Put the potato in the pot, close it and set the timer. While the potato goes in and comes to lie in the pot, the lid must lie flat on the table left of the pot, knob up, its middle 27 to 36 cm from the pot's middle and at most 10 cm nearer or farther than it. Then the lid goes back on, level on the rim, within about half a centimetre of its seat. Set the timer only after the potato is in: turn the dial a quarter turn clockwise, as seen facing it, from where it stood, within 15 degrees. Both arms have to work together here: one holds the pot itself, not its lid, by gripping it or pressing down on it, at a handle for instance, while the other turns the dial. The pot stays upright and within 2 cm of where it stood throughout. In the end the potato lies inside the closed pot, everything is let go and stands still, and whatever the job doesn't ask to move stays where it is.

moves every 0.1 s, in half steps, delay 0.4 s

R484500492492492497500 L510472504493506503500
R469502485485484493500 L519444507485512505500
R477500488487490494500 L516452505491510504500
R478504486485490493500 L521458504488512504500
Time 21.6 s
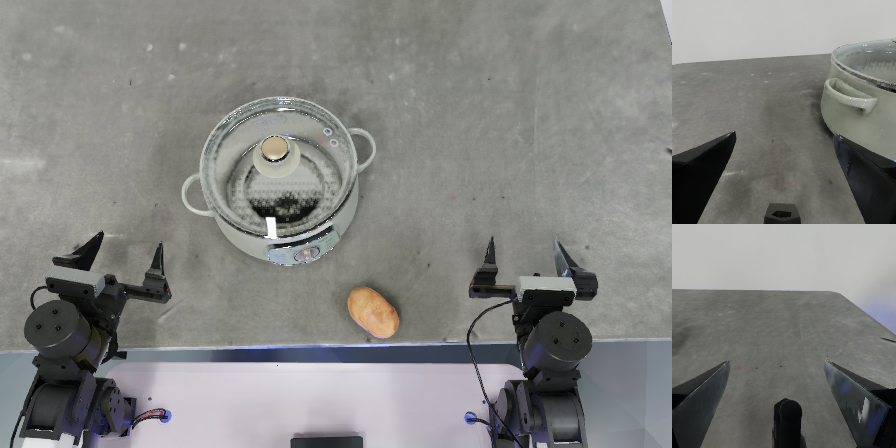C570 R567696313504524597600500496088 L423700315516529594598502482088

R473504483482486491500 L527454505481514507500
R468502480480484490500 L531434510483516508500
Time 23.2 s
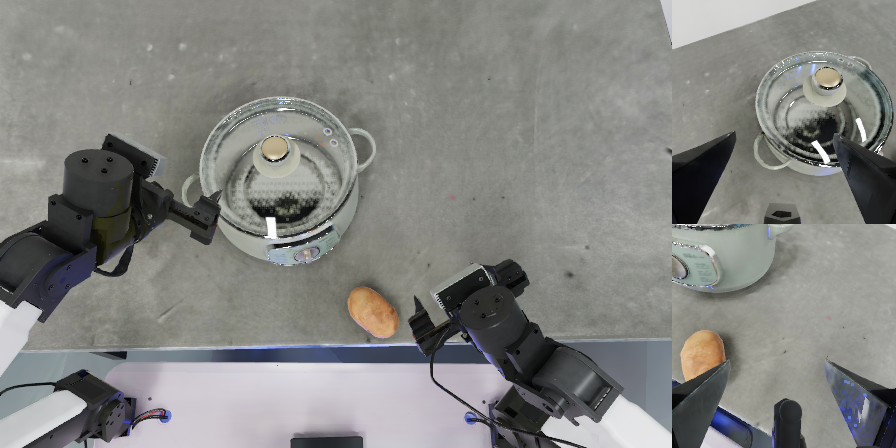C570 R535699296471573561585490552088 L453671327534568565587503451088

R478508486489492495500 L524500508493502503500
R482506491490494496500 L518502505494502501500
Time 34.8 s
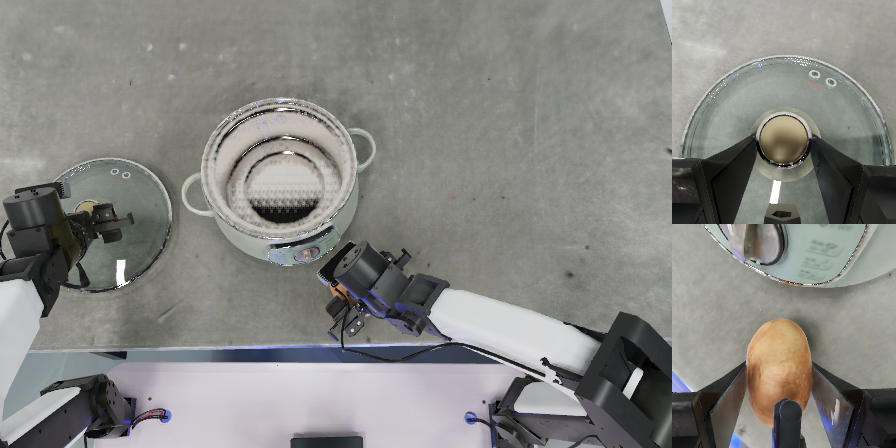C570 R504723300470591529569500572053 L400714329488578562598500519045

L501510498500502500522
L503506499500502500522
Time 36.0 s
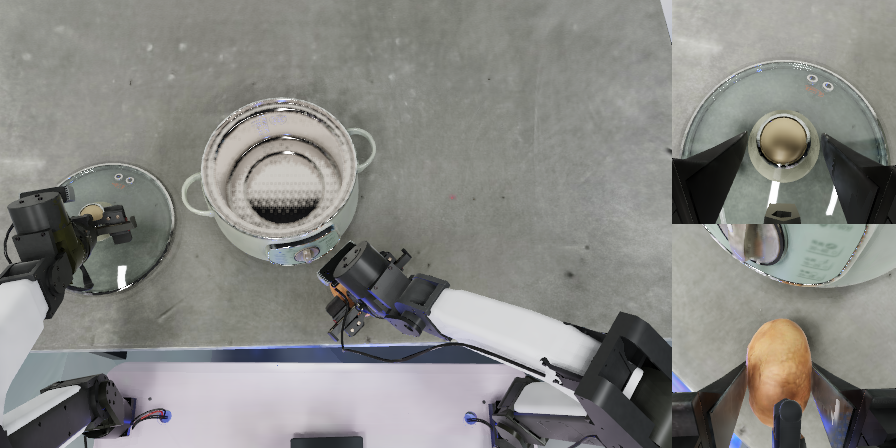C570 R504723300470591529569500572053 L400717330489577563598500518066

hold
R501490498
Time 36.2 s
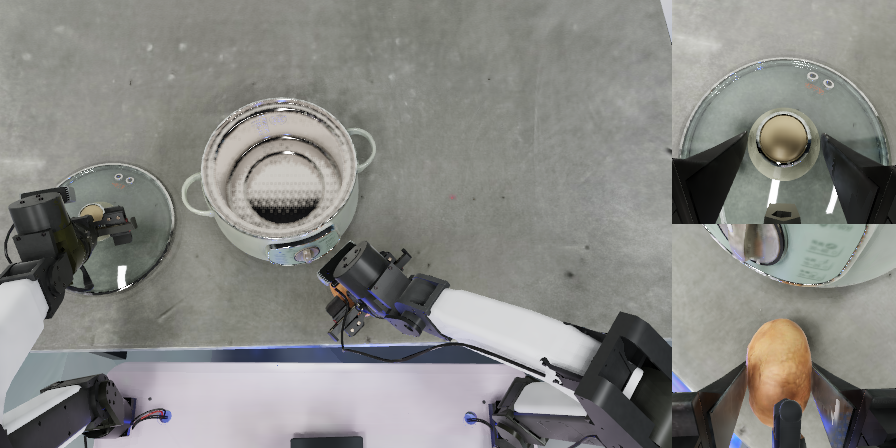C570 R504723300470591529569500572053 L400718329489578562598500518066

R503480499
R504450498500502500490
R504424493
R506400490498504499490
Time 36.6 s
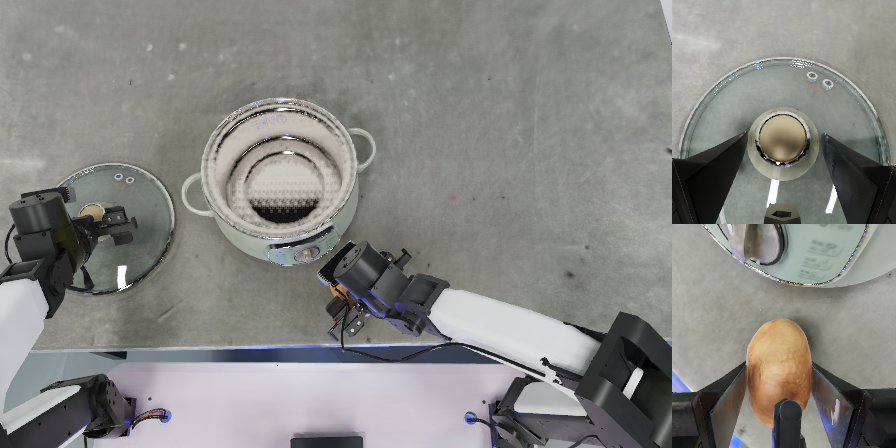C570 R505723300470591529569500572053 L401718330489578562598500518066

R511392486498506496490
R514396485498506496490
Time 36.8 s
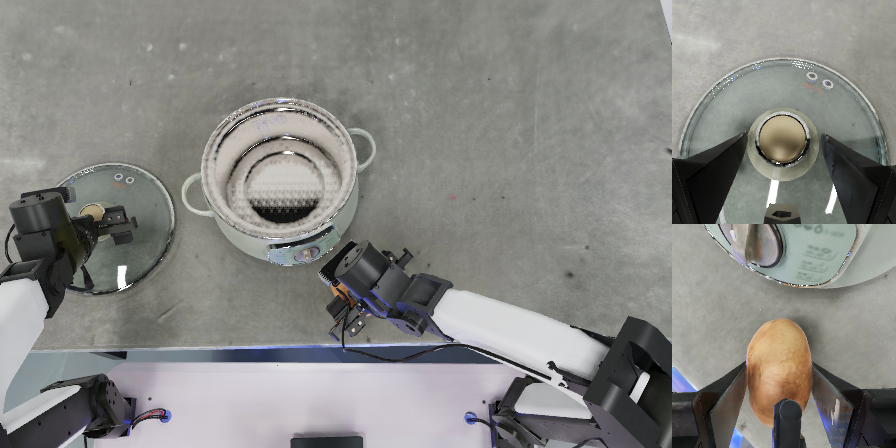C570 R505721300470591529570500572053 L401718330489578562598499518066

R517408485498506496490
R514450490498504496490
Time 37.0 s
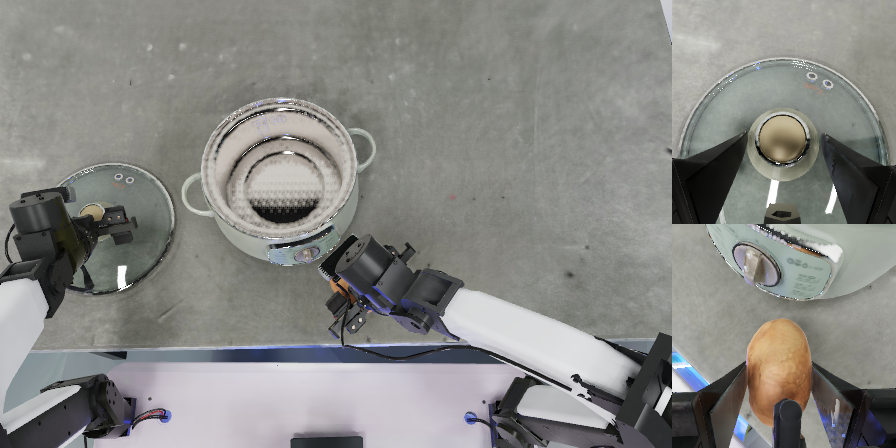C570 R504712299469590529570501572053 L401718330489578562598499518066

R509482494
R507500497
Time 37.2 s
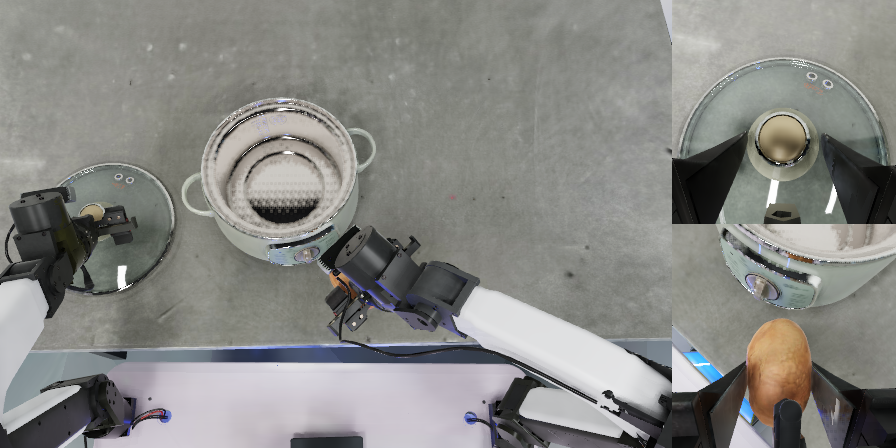C570 R505701298469590530571501571053 L401718330489578562598499518066

hold
hold
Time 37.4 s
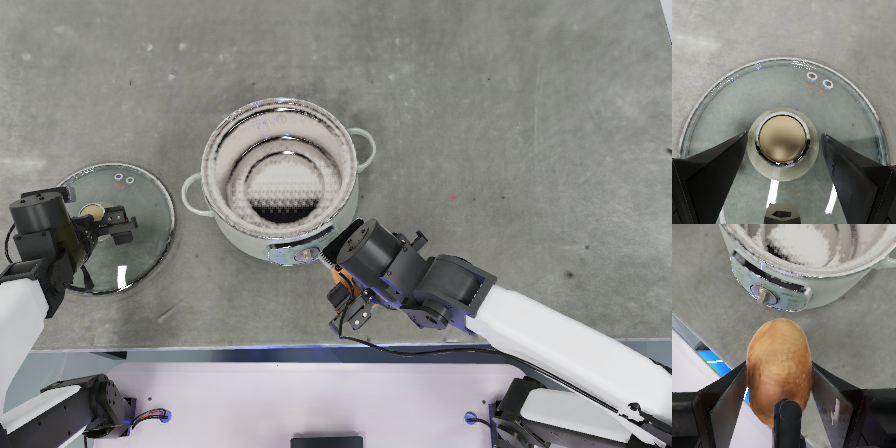C570 R506693297470590530572501570053 L401718330489578562598499518066

hold
hold
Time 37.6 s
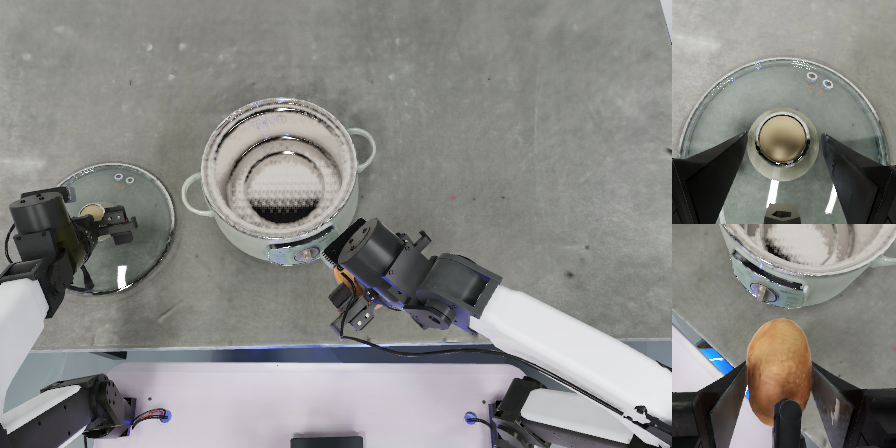C570 R506693297471591529572501570053 L401718330489578562598499518066

hold
hold
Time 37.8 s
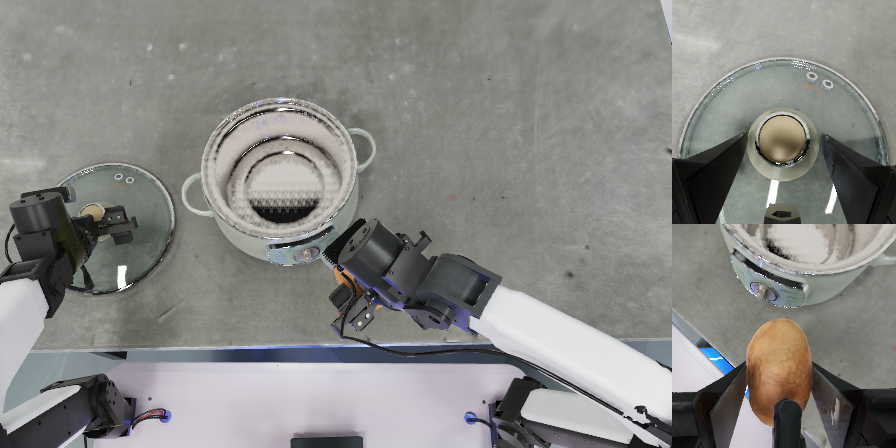C570 R507693297471591529572501570053 L401718330489578562598499518066

hold
R489482517
R480464532
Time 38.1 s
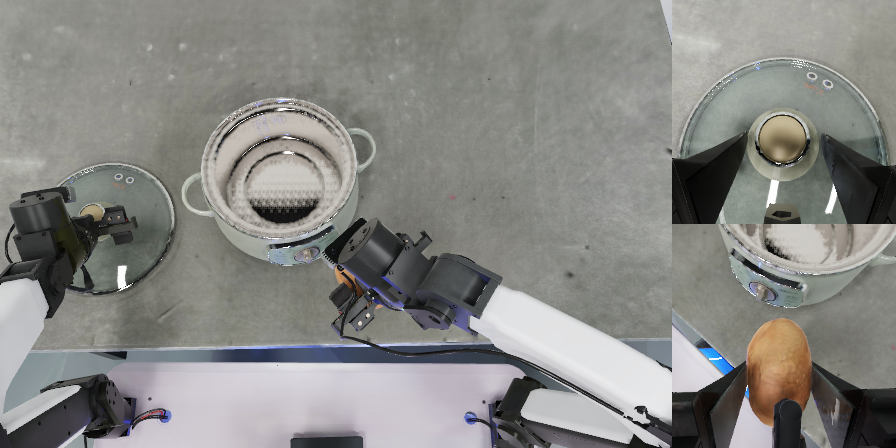C570 R507692297471591529572501569053 L401718330489578562598499518066

R473462542
R474470541
R473478542
R471482546
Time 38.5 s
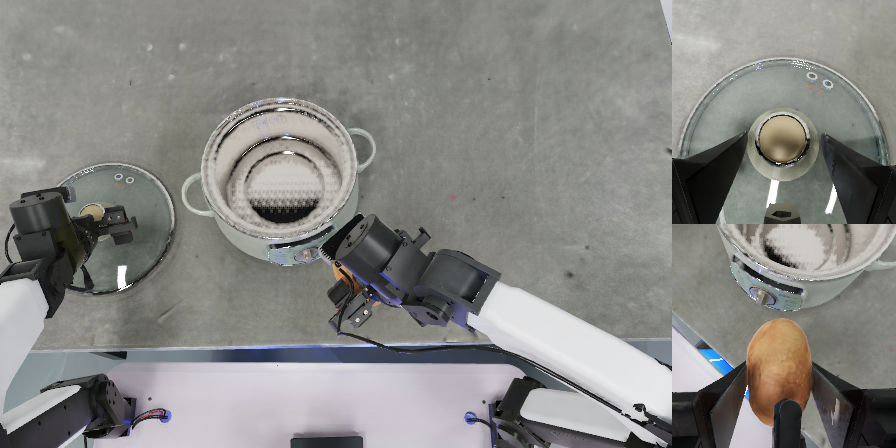C570 R505690299471591530573500569053 L401718330489578562598499518066

R468490546
R467496548
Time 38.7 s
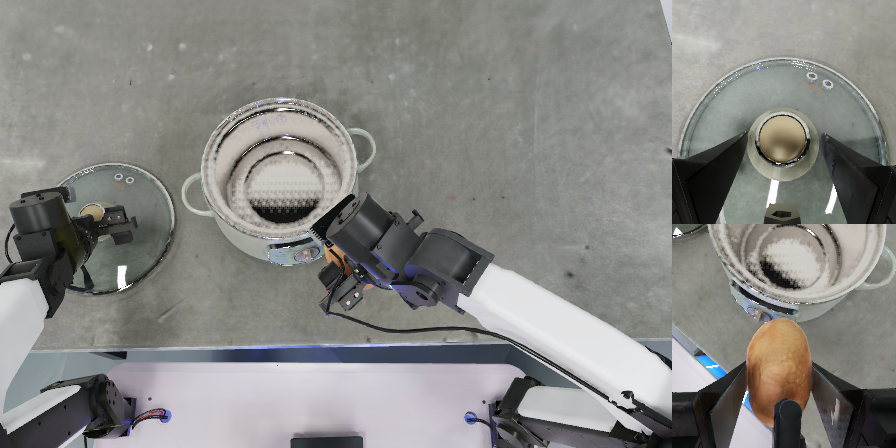C570 R502686303471591531573500568053 L401718330489578562598499518066

R467498548
R466500550
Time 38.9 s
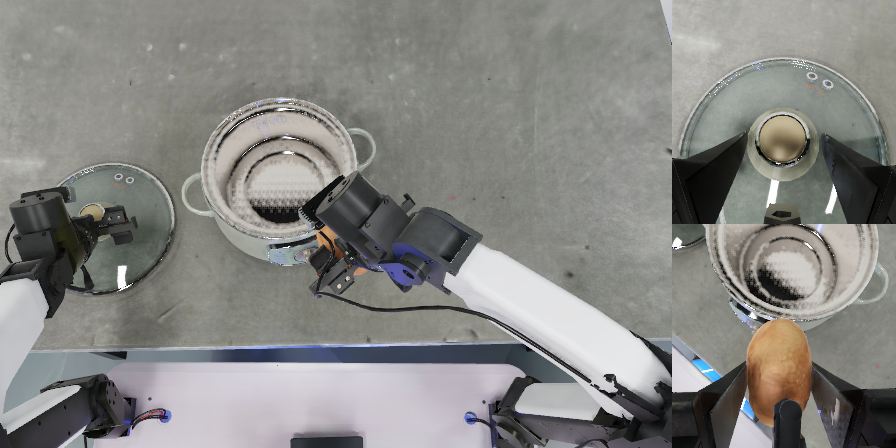C570 R500683308471591531573500568053 L401718330489578562598499518066

R465502551
R465506556
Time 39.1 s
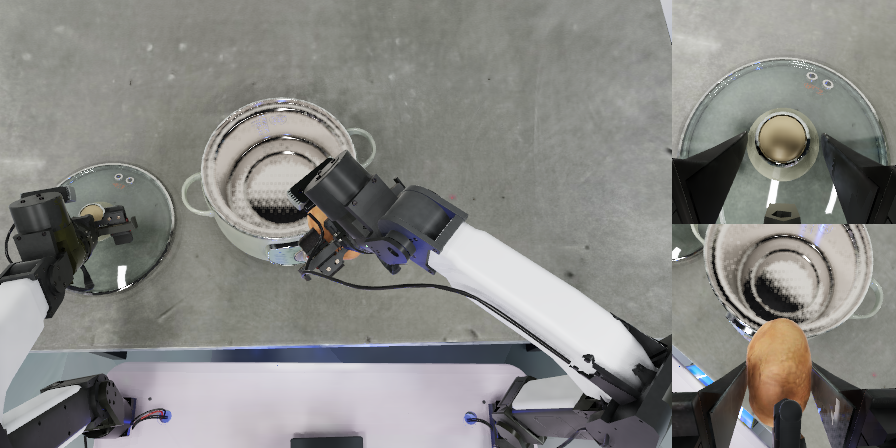C570 R497682313471591531573500568053 L401718330489578562598499518066

R464508558
R462510556
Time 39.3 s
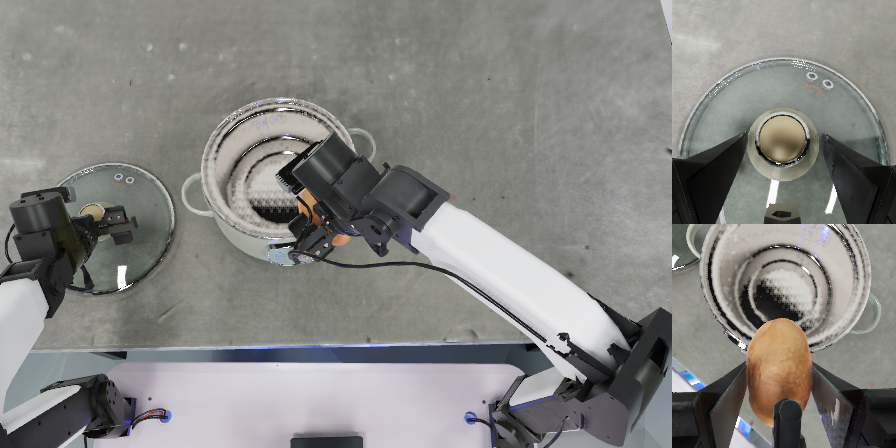C570 R493682318472591530573500568053 L401718330489578562598499518066

R464522550
R465534549
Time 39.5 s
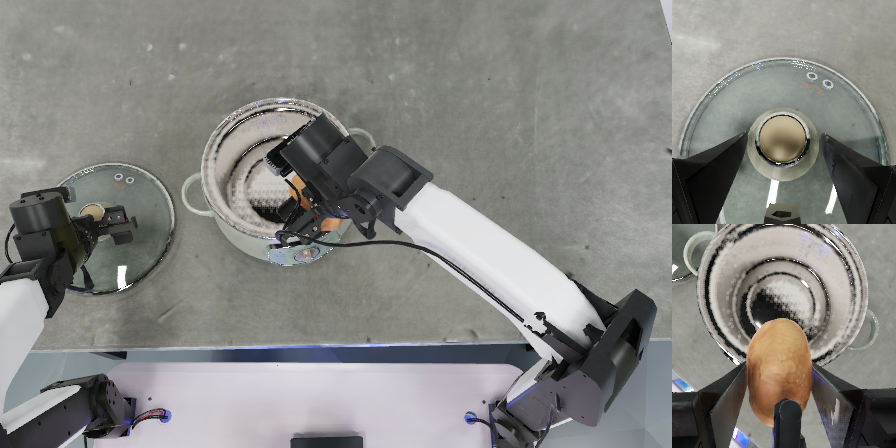C570 R490682323472591531573500568053 L401718330489578562598499518066

R470550540
R472558537
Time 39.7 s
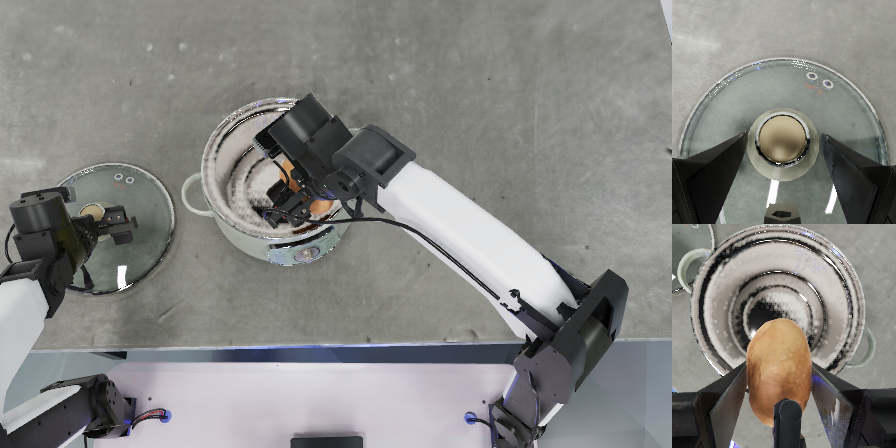C570 R486682329472591531573500568053 L401718330489578562598499518066

R479564527
R481572519
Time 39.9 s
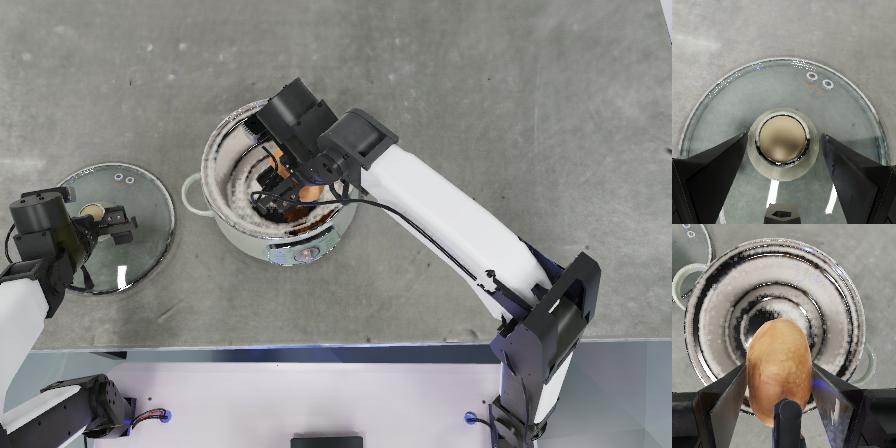C570 R483684334472591530573500568053 L401718330489578562598499518066

R483574515
R483574515
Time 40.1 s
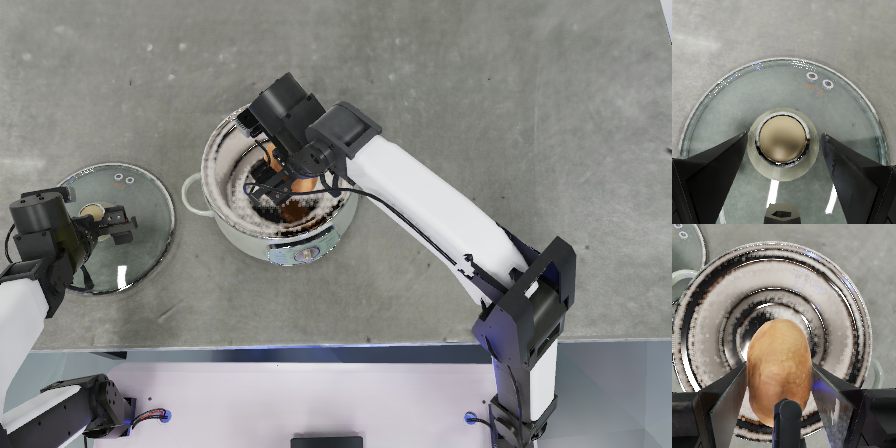C570 R480688338472591530573500568053 L401718330489578562598499518066

R487562513
R489552510
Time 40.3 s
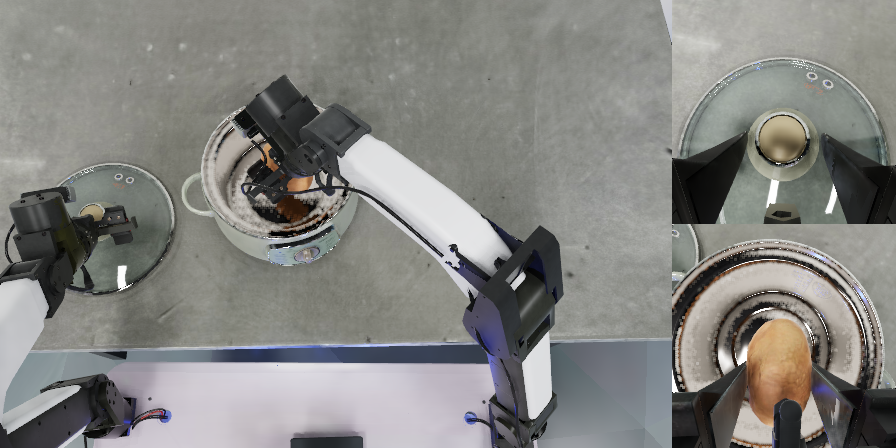C570 R479694340472591530573500568053 L401718330489578562598499518066

R491534506
R495526504
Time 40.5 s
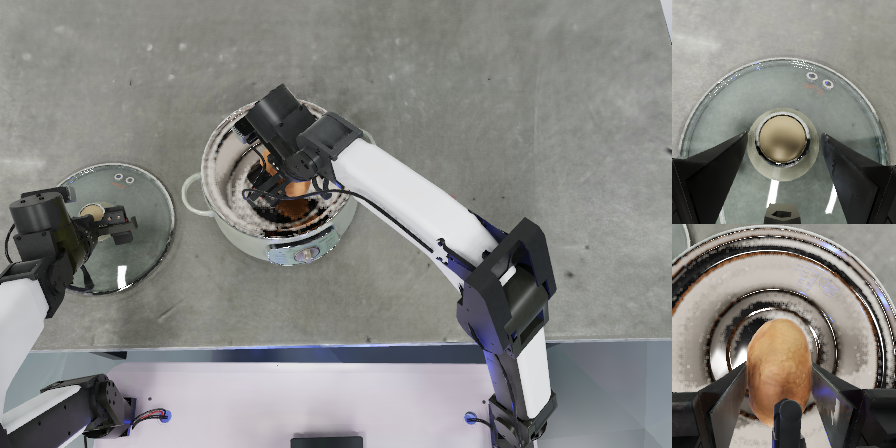C570 R478701341472591530573500568053 L401718330489578562598499518066

R497516501498498499516
R498514499498498499516
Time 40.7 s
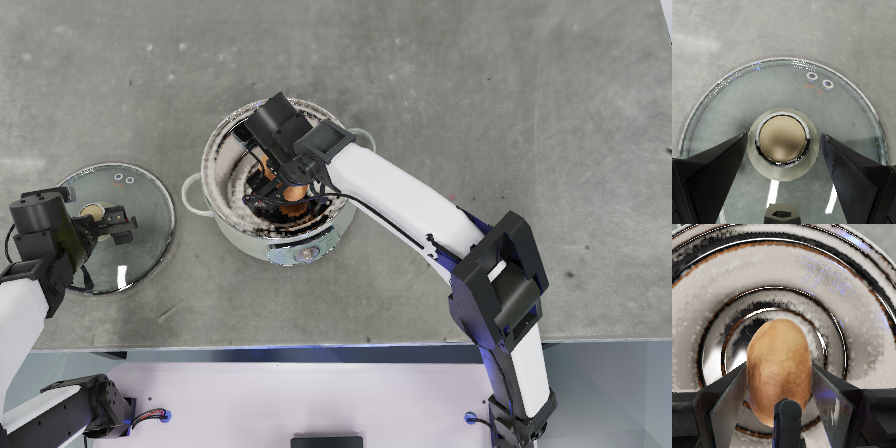C570 R476706342472591530573500568053 L401718330489578562598499518066

R501512498498498499514
R502510501
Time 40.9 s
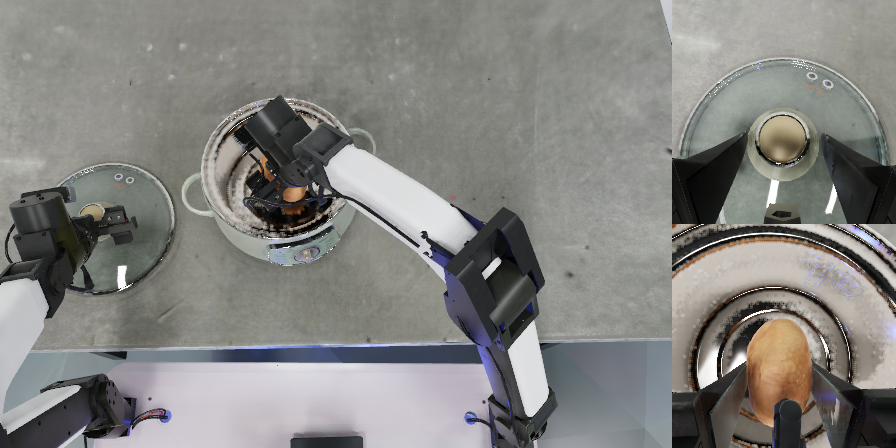C570 R476708343472591530573500568053 L401718330489578562598499518066

R501510498
R501510498
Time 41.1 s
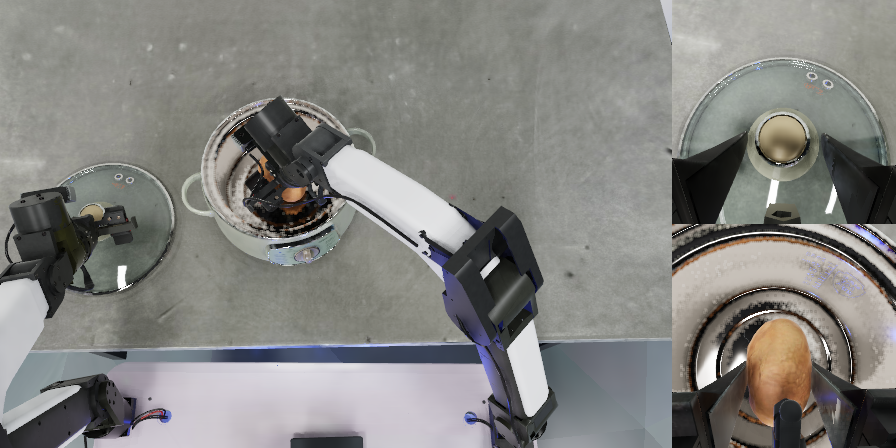C570 R476709343472591530573500568060 L401718330489578562598499518066

R501508498
R503482495501498503500
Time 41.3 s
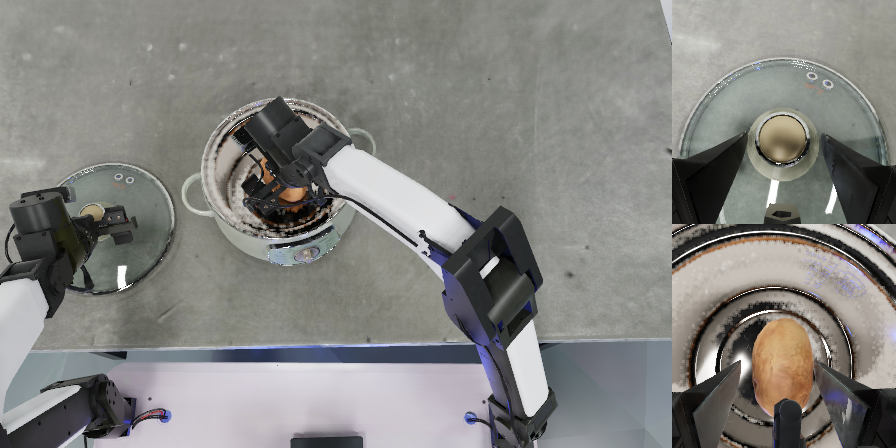C570 R476709343472591530573500568068 L401718330489578562598499518066

R508456491504498505500
R520416479513500513500
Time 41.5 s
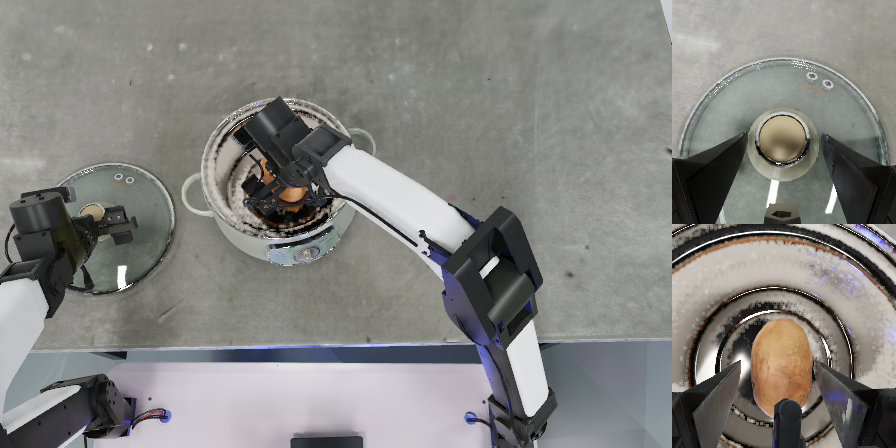C570 R476709343472591530573500569068 L401718330489578562598499518066

R532396468521500520500
R540396459526500526500
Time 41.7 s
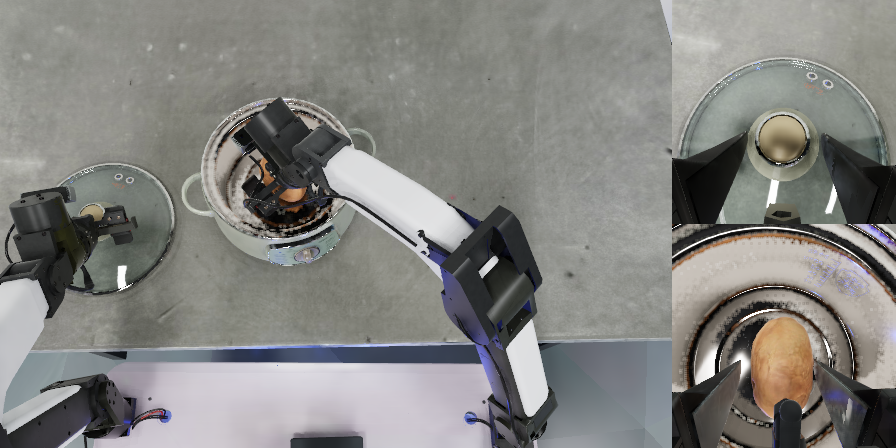C570 R476709343472591530572500569068 L401718330489578562598499518066

R543404454531500529500
R524444473521500520500
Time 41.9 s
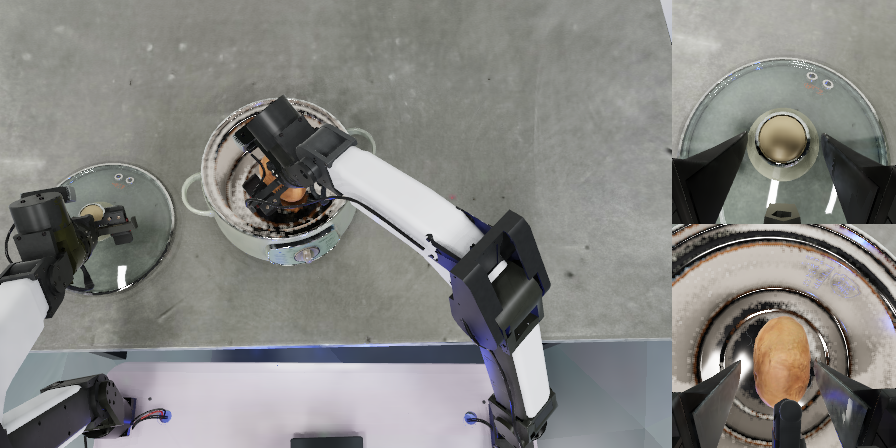C570 R477704341470590531572500569068 L401718330489578562598499518066

R504474493511500509500
R496498502
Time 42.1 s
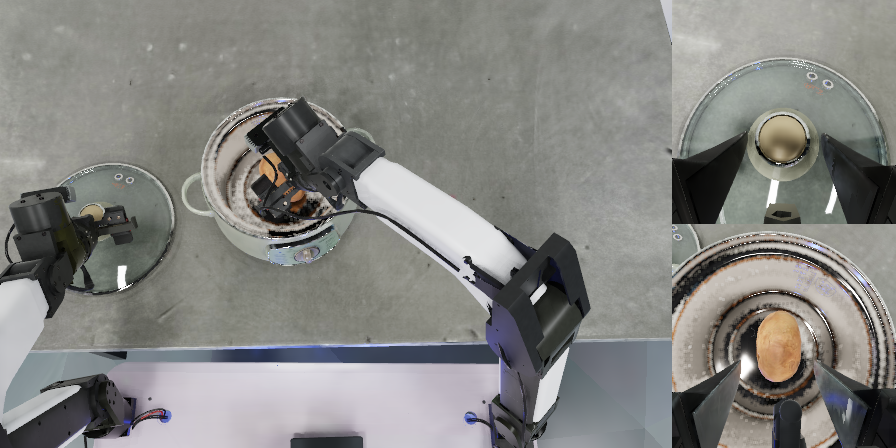C570 R481695338464585537572500569068 L401718330489578562598499518066

hold
R500496500
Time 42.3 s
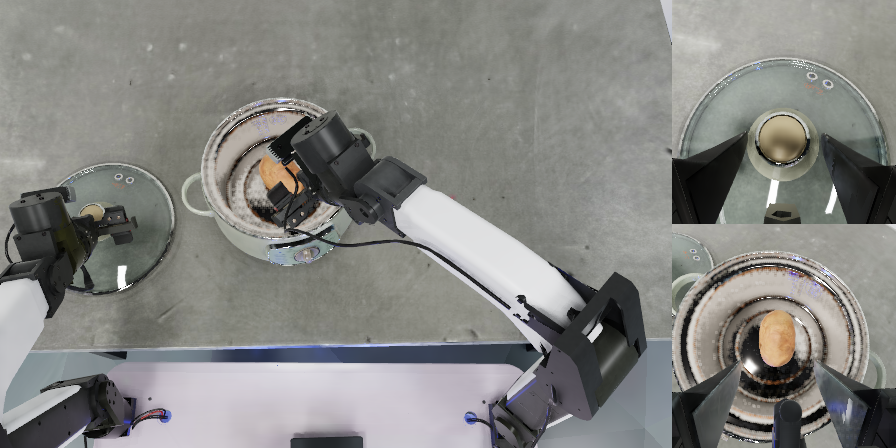C570 R485687333457578544572501569068 L401718330489578562598499518066

R500496500
R500496500
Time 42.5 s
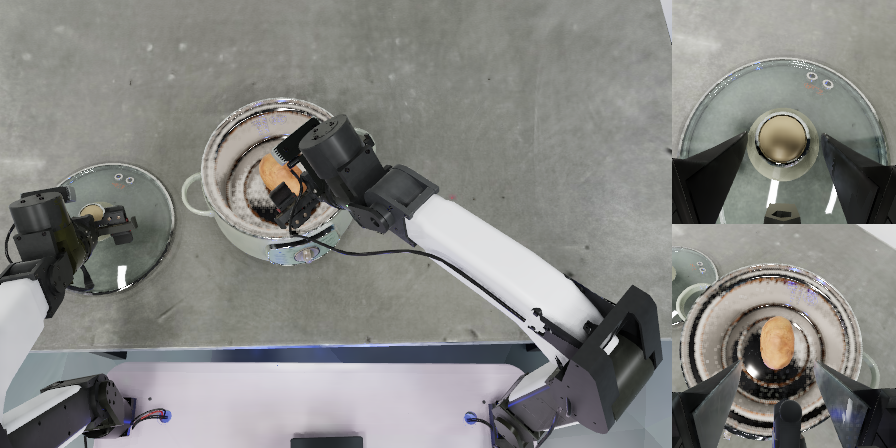C570 R485685333455576546572501569068 L401718330489578562598499518066

hold
hold
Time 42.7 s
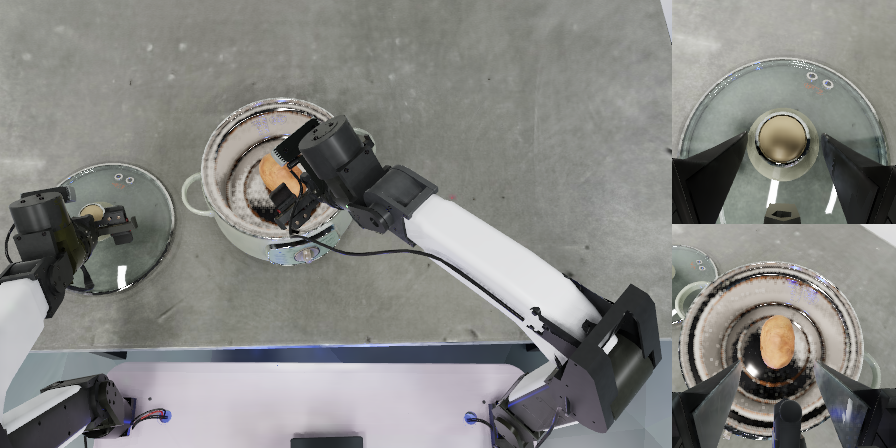C570 R485685333455576546572500569068 L401718330489578562598499518066

hold
L498500499500500500460
L498500499500500500460
L500500500500500500460
L501500498500500500460
L501500498500502500460
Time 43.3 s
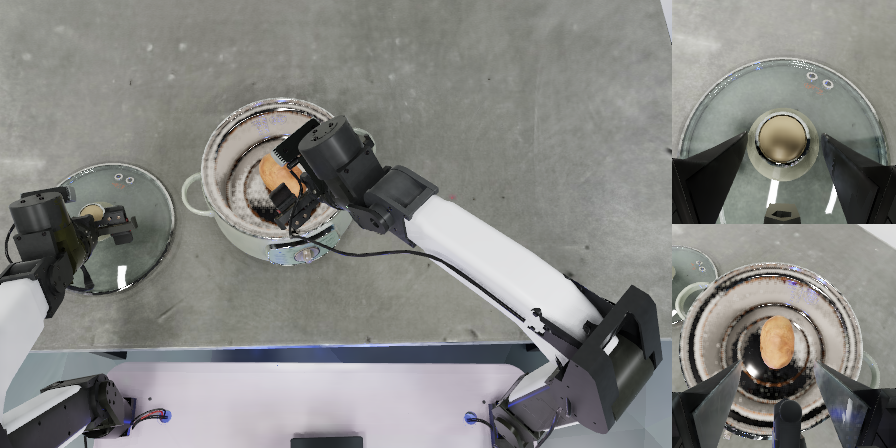C570 R485685333455576546572500569068 L401718330489578562598499518060

L501500498500502500460
R501498491502502501500 L500486500
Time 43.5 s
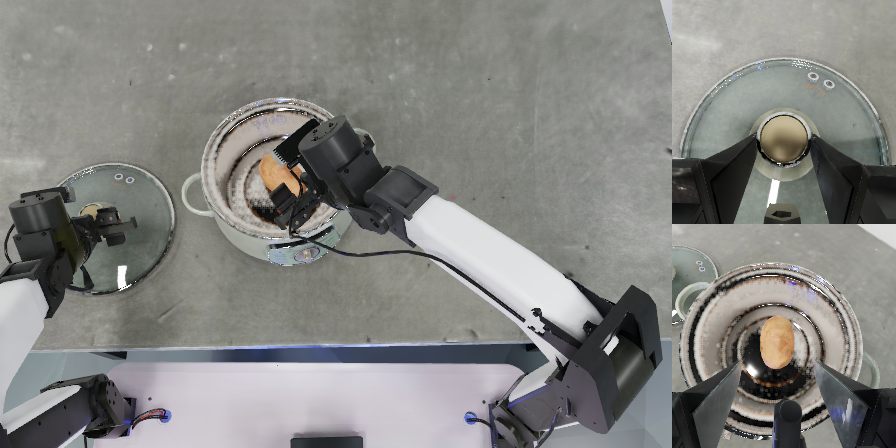C570 R485685333455576547572500569068 L400718330488578562598500519045

R502498482503504502500 L502472501
R504498479505504503500 L502444504
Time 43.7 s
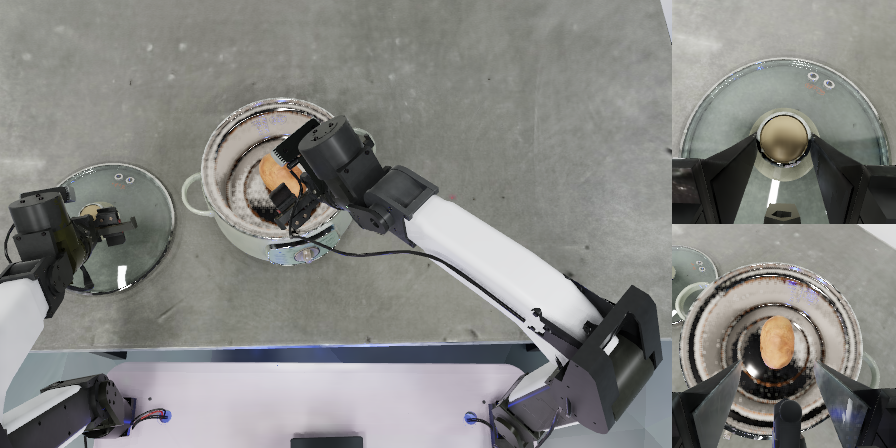C570 R485685333455576547572500569068 L400718330488578562598500519045

R506500480506506506500 L503418511506500502490
R505500482506506506500 L502400520511500502490
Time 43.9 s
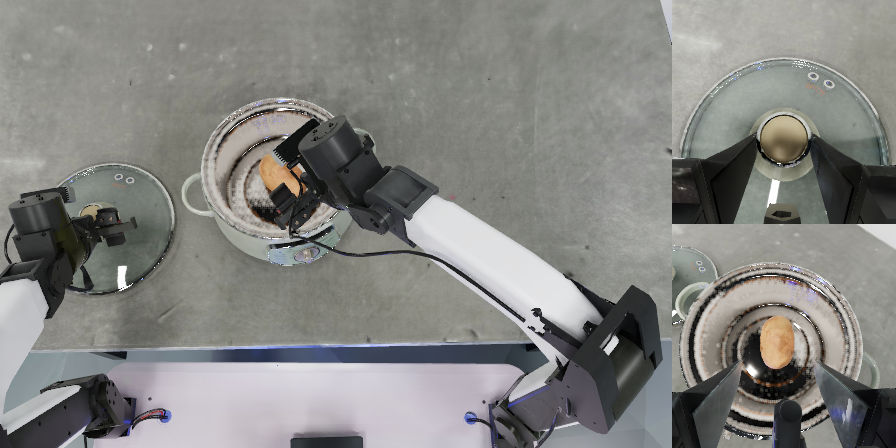C570 R485685333455576547572500569068 L400718329489578562598500519045

R502500489504506505500 L499428521512500503490
R502500489502506504500 L498432515510498504490
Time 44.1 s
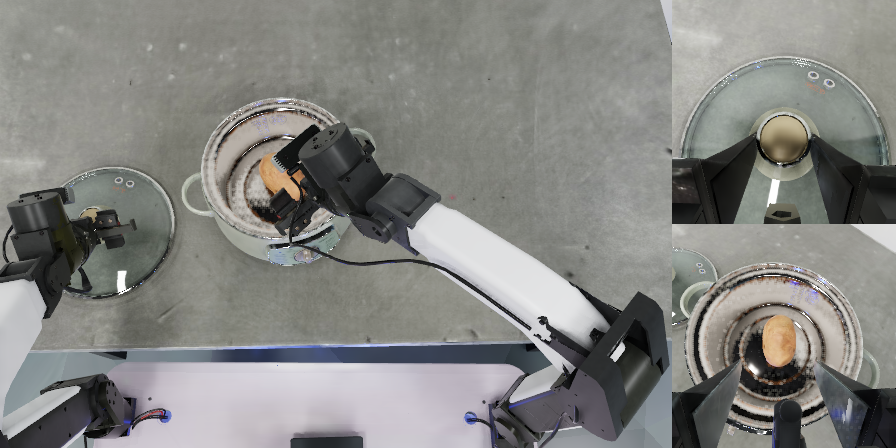C570 R485685331455575548572499569068 L401717327489580559598500518045

R503500483505506503500 L501422513506498502490
R504500479505506503500 L503398518511500502490
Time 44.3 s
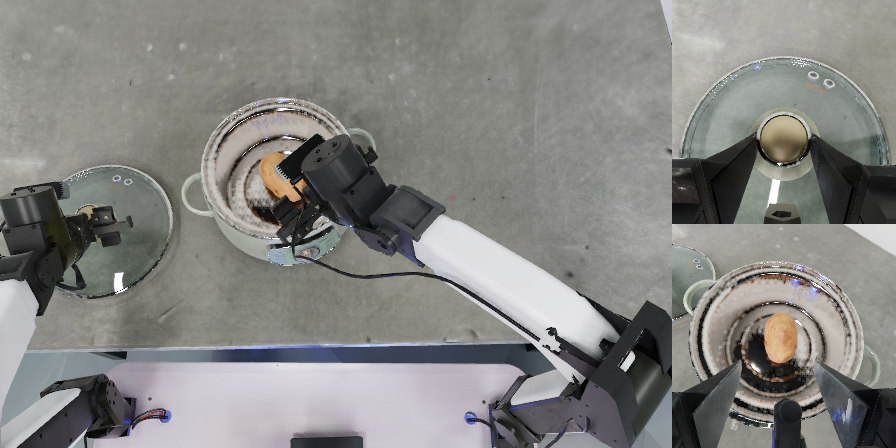C570 R486684329455574550573499568068 L401710327490581558598500518045

R503500488502504504500 L499424521513500501490
R504500490502506504460 L509432515511502502490
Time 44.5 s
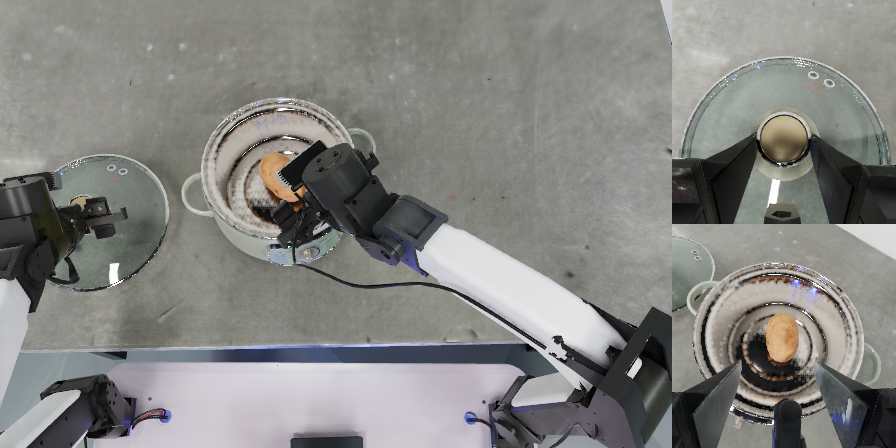C570 R486684328454572552574498567068 L402705328490580559598500517045

R505500484504506505460 L522426514506506502490
R504500479506506506474 L529406521511508502490
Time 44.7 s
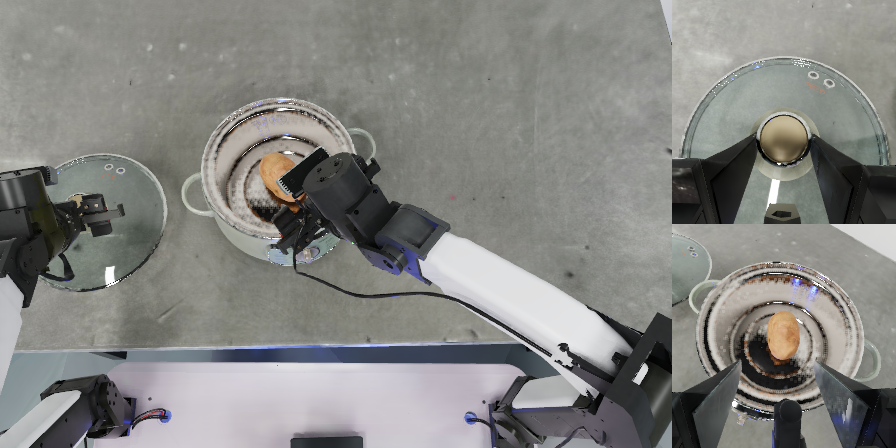C570 R486684326454571554575498567068 L402699328490581558598500518045

R505498477507508507494 L541414526512512500490
R504496474508508505500 L552430523510514499490
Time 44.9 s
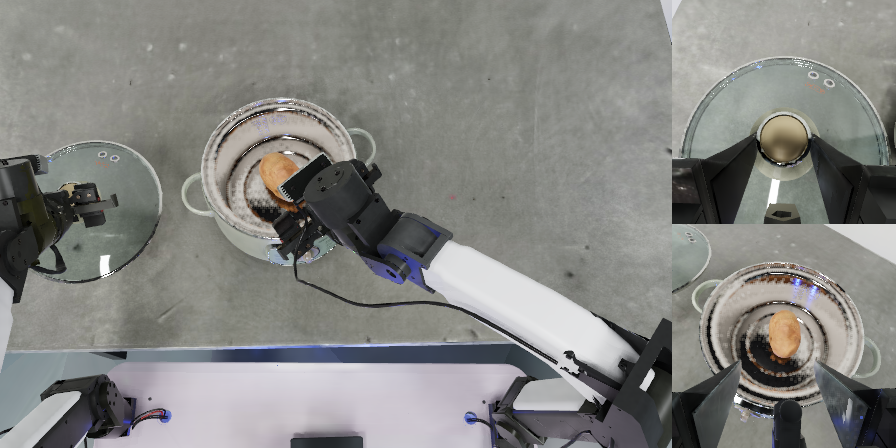C570 R487684324454570555575498566061 L402694328490580559599500517045

R505498484507506504500 L538454519509510501490
R506498483506508506500 L540460518510510499490
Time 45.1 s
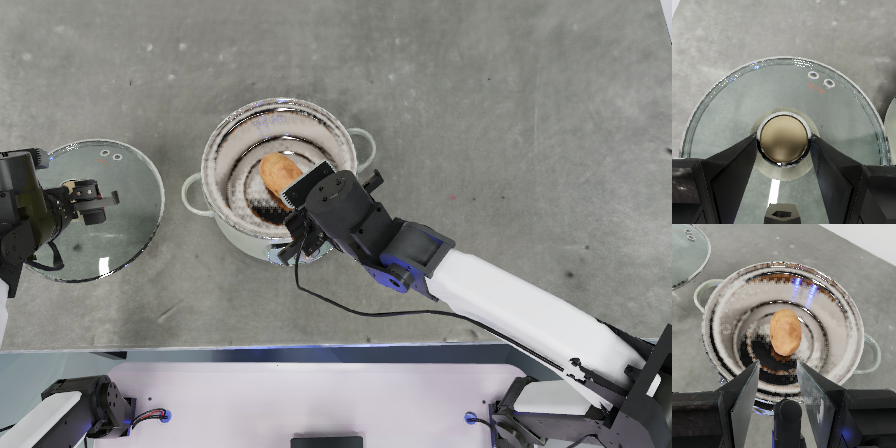C570 R487684322454569556576497565032 L405688328491581558599500514045

R508498476507508507500 L550462522511512502490
R506496471507508507500 L568464526512518500490
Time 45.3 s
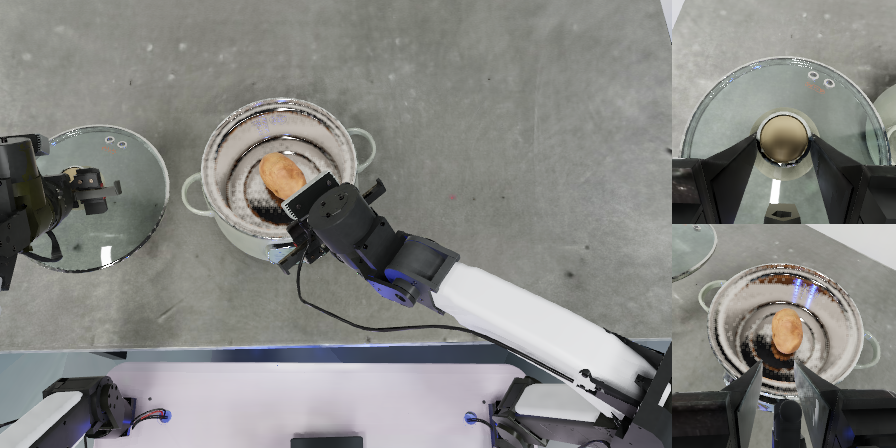C570 R487683320454566559577497564029 L409682330494580559600500510045

R506496471509510508500 L573468530513520499490
R508498472509510508500 L569474529511520497490
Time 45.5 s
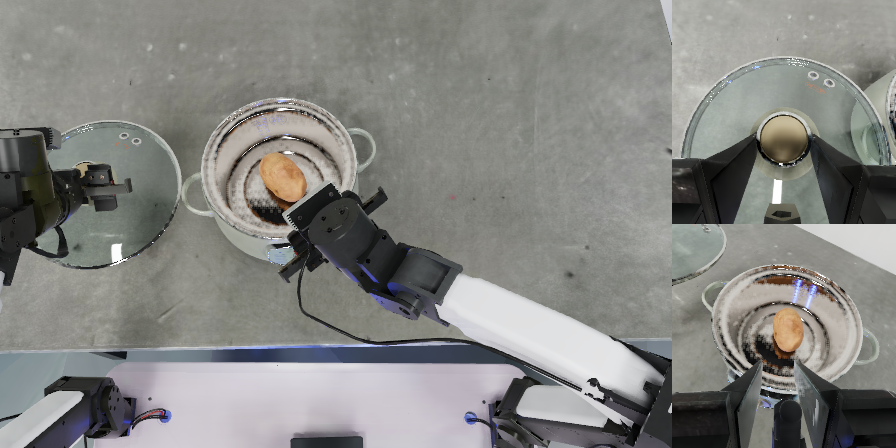C570 R488683318454564561578496563029 L414680330497581559600500505045

R509498470509510508500 L569472529514518497490
R508498472509512508500 L572472531514520497490
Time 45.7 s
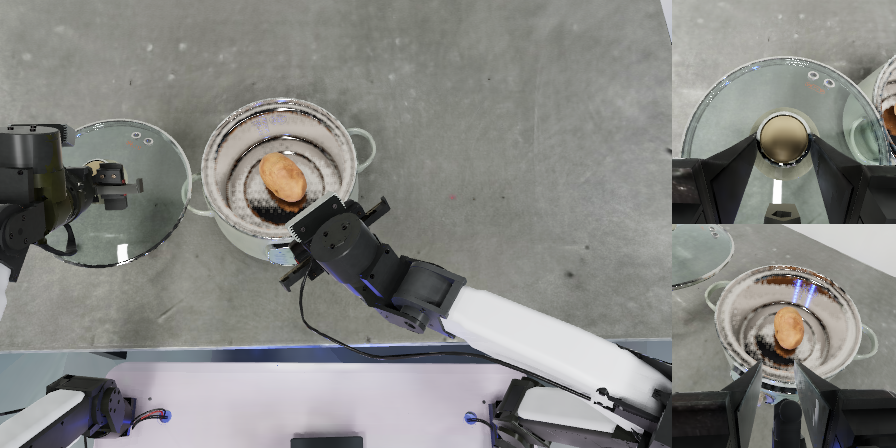C570 R488683315454562563579496561029 L419679331500581559600501500045

R508500472512512507500 L574470532514520497490
R510504473514512509500 L576470533514520497490
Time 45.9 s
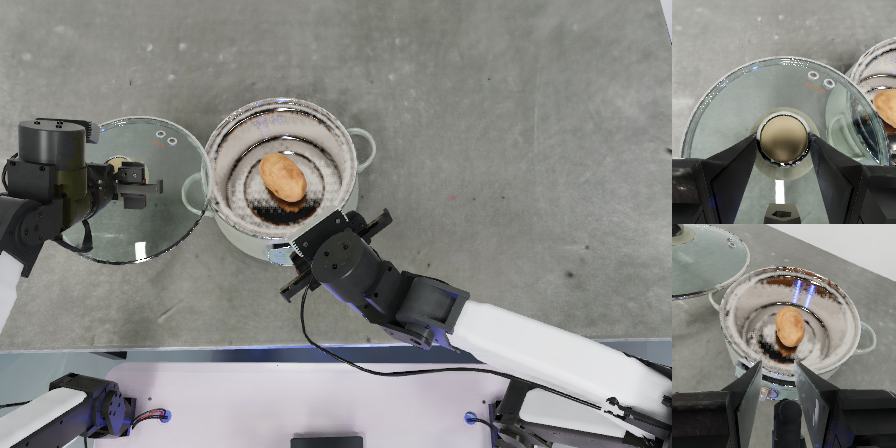C570 R489683312454559566580496560029 L426679332504581558600501492045

R510506473514512511500 L577470532515520495490
R508508476514514511500 L577472532515520495490
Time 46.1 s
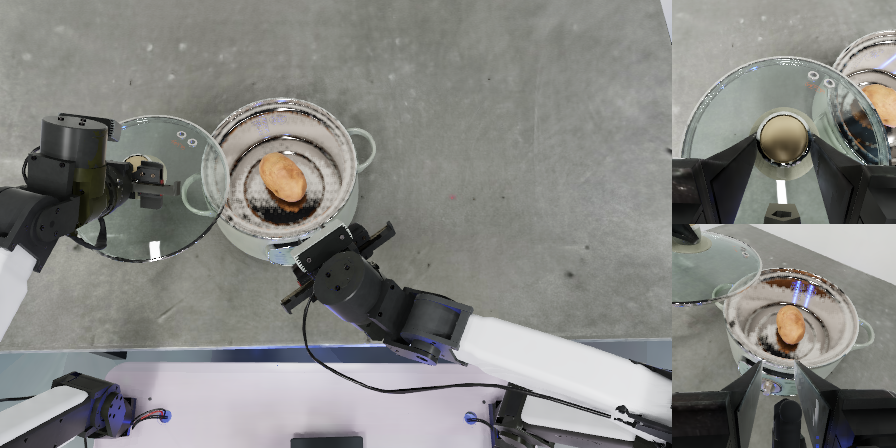C570 R489683309454556569581496558029 L433680332508582557599500485045

R507510478514514511500 L577472532513520494490
R508514484514514511500 L580470531513520494490
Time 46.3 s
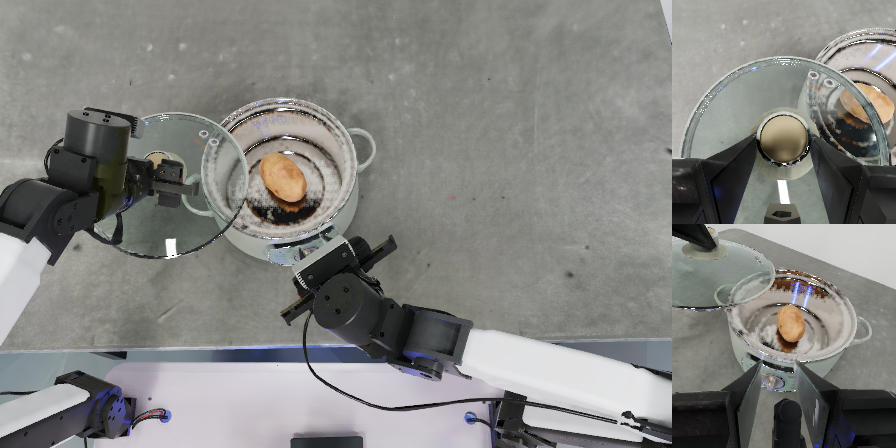C570 R490683306455553572583495556029 L440680334513582556597500478045

R506520487516514512500 L580470531513522494490
R504522493515514514500 L581470529513522494490
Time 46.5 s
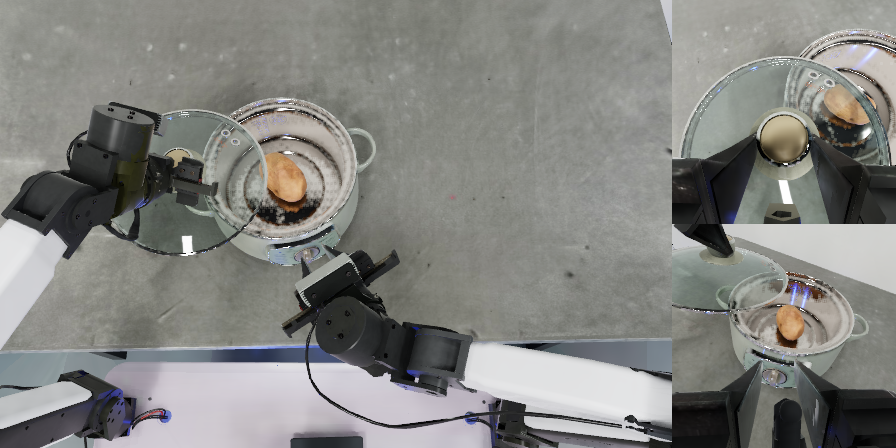C570 R490684303456548576584494553029 L446680335517582555596500471045

R503524495515514514500 L582472528511522493490
R503524499513512513500 L585474527513522491490
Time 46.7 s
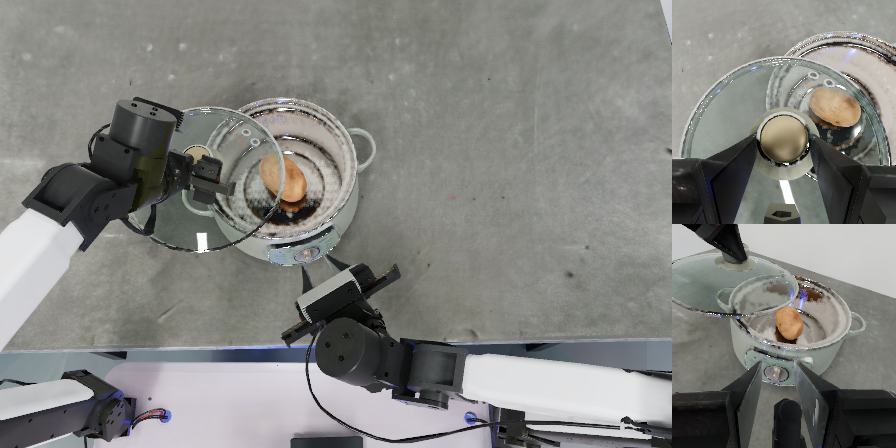C570 R491685300457543579586494550029 L453680336520582554594500465045

R502528504514512511500 L585476527513524491490
R502526508514510511500 L568488526513518491490
